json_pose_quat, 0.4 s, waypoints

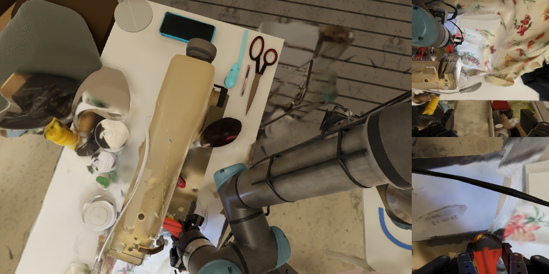R 393 138 19, 37 -5 -93, 15 99 0, 42. L 367 296 439, 49 -2 -87, 0 100 -2, 88. Camera 358 5 841, 5 -17 -98, -95 -30 0
{"right": {"position": [0.393, 0.138, 0.019], "rotation": [0.192, 0.075, 0.978, -0.012], "gripper": 0.042}, "left": {"position": [0.367, 0.296, 0.439], "rotation": [0.253, -0.003, 0.967, -0.010], "gripper": 0.088}}

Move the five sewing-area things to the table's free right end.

{"right": {"position": [0.381, 0.139, 0.028], "rotation": [0.188, 0.074, 0.979, -0.013], "gripper": 0.001}}
